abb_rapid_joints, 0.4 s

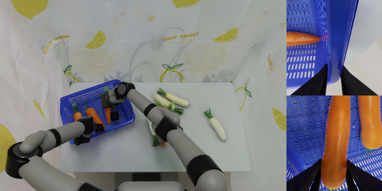R joints -45 -24 -46 -36 -98 -52 -34, 467 221 61, 12 33 -94, -30 91 28, 37. L joints -85 57 -112 -106 31 57 -37, 257 337 98, -21 28 -94, -92 -39 9, 21. Camera 35 24 1194, 39 0 -92, 1 -100 0
T_ROB_R: MoveAbsJ [-44.6,-23.9,-46.0,-35.9,-97.6,-51.6,-34.1], vmax, fine, tool0;
T_ROB_R: g_MoveTo 37.1;
T_ROB_L: MoveAbsJ [-85.2,56.7,-112.2,-106.3,31.0,56.8,-36.5], vmax, fine, tool0;
T_ROB_L: g_MoveTo 21.3;

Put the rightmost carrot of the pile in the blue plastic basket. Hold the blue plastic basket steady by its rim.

T_ROB_R: MoveAbsJ [-38.8,-29.4,-35.2,-32.4,-114.9,-53.8,-29.8], vmax, fine, tool0;
T_ROB_R: g_MoveTo 49.0;
T_ROB_L: g_MoveTo 10.6;
